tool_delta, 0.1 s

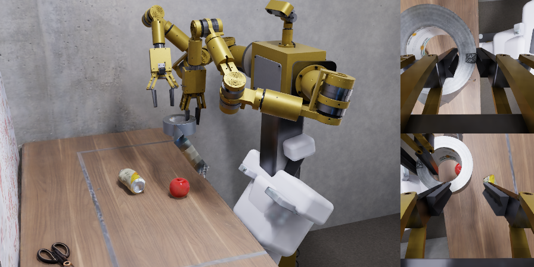R -145 528 1783, 8 91 -40, -98 1 -19, 55. L -32 585 1744, -4 98 17, 96 0 27, 28. Camera 856, 0 34 94, 100 0 0

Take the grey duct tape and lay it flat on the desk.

R518497508504502491501 L521508501500500498472
